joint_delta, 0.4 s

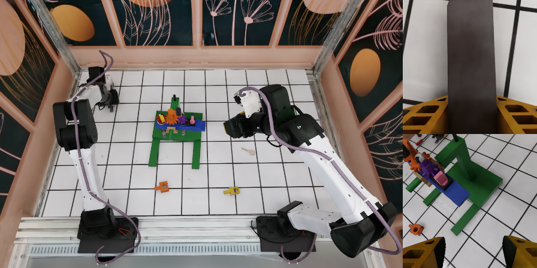R joints 29 66 70 -47 -16 1, 266 -113 284, 49 57 -66, 61 -76 -20, 50. L joints 8 134 99 -25 -1 -2, 548 387 15, 48 8 -87, 17 -98 0, 28. Camera -167 -5 967, 49 -1 -87, -1 -100 1

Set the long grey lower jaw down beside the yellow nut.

R533527584446526401501 L485396486427538536472
